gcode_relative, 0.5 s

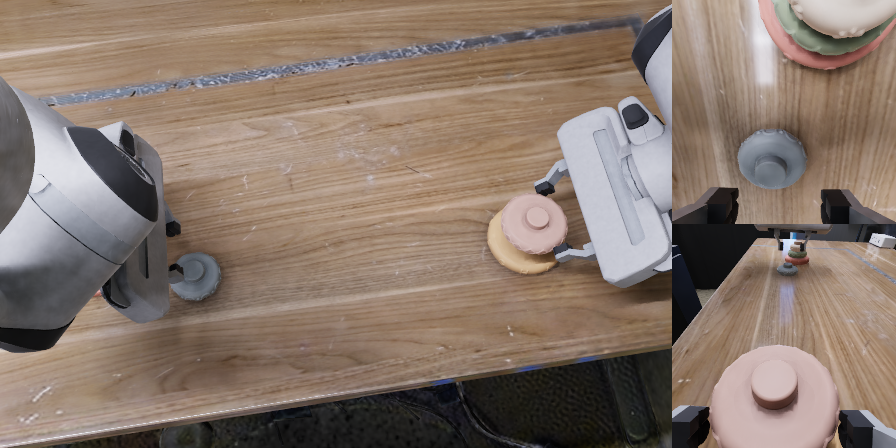R 438 -284 67, 5 75 -66, 100 -4 2, 71. L 474 154 67, -2 -37 -93, 100 -1 -1, 46. Camera 83 34 797, 47 -8 -88, -17 -99 0

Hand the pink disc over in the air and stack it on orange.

T1 G91 G1 X1.3 Y0.6 Z-1.1 A0.3 B-0.1 C0.1 S66.2
T2 G91 G1 X-0.4 Y-0.9 Z0.2 A0.0 B0.0 C0.0 S46.1
